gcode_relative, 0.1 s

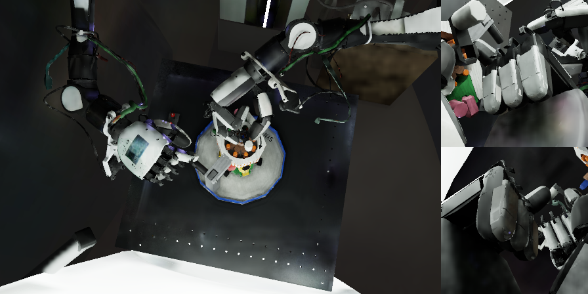R 508 -92 221, -36 79 -49, -69 -58 -43, 24, tips 19 97 73, 20 48 77, 16 74 8, 35 72 0, 52 73 -14. L 457 13 215, 46 23 -86, 46 -89 1, 20, tips 32 -91 67, 30 -43 69, 20 -72 11, 36 -69 -3, 50 -67 -14. Camera 735 22 1182, -25 -5 -97, -22 98 0

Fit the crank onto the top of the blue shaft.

T1 G91 G1 X0.0 Y0.0 Z0.0 A0.0 B0.0 C0.0 S30.3
T2 G91 G1 X0.0 Y0.0 Z0.0 A0.0 B0.0 C0.0 S0.0
